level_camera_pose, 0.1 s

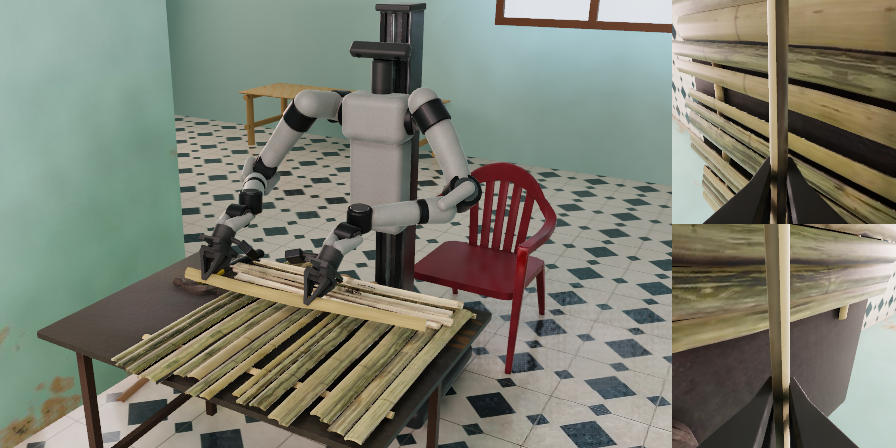R -324 746 1659, -32 72 -61, -34 -69 -64, 8. L -63 747 1522, -43 72 -55, 35 69 64, 8. Camera 831, 0 34 94, 100 0 0
R419687665468572439466431436008 L484687630457572445535569564008

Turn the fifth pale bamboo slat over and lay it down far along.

R417690663466567434468426441001 L483690629454566441531574559000
